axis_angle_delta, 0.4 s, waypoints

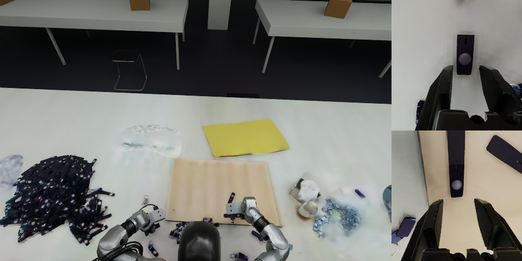R 327 -196 43, 15 0 -99, 99 6 15, 37. L 229 238 18, 9 -15 -98, -83 -56 1, 31. Camera -101 22 1073, 68 4 -73, 8 -100 2

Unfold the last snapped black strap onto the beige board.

right position: 0.0 0.0 0.0; rotation: 0.01 0.37 -0.93 0.1; gripper: 3.8
left position: 0.1 0.3 -0.1; rotation: 0.58 0.81 -0.08 0.3; gripper: 0.0
